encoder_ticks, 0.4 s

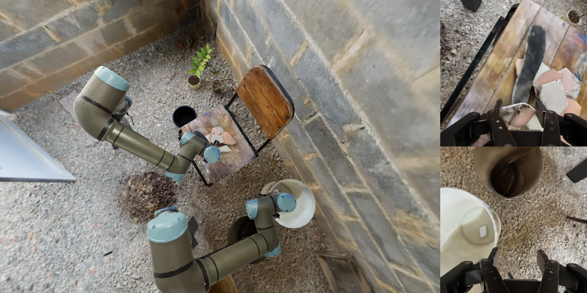R joints 70 -73 106 -122 -91 -63, 550 -452 531, -5 1 -100, -68 73 4, 63. L joints 28 -61 93 -112 -81 2, 439 -47 506, 7 24 -97, 89 42 17, 54. Camera 387 -241 1620, 10 16 -98, 84 -54 -1
2842,1215,3259,664,1014,1334,63,2372,1348,3102,779,1131,2071,54

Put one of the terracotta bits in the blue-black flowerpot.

2842,1215,3259,664,1014,1334,63,2382,1338,3109,778,1128,2073,35
